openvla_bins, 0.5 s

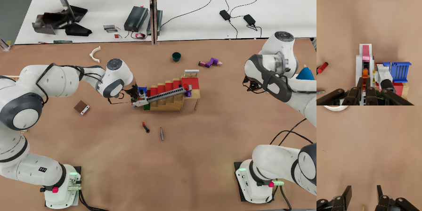R 470 -104 1073, 1 45 89, 15 88 -44, 48. L -122 -49 1216, 20 37 91, -5 -92 38, 9. Camera 1206, -1 -44 -90

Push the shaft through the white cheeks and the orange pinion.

128 128 128 128 128 128 138 130 127 132 121 130 131 0
